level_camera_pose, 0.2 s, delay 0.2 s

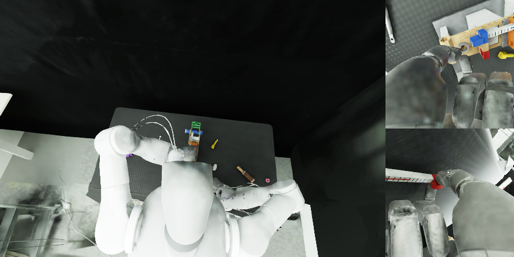R 86 1224 164, -53 84 -12, -9 -20 -98, 7, tips -38 -89 191, -35 -101 190, -21 -77 97, -3 -80 91, 17 -87 79. L -4 1098 327, -9 96 27, 93 -2 36, 3, tips -39 94 187, -38 102 188, -20 80 100, 0 82 92, 19 85 84. Camera 1242, 2 90 43, 100 -2 0
R522806291447584488491480402007t500500500i500500500m500500500r500500500l500500500 L499774332491596527593498536003t500500500i500500500m500500500r500500500l500500500

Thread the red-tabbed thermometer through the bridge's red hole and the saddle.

R527789301448585492489484402000 L499774332491596527593498536004
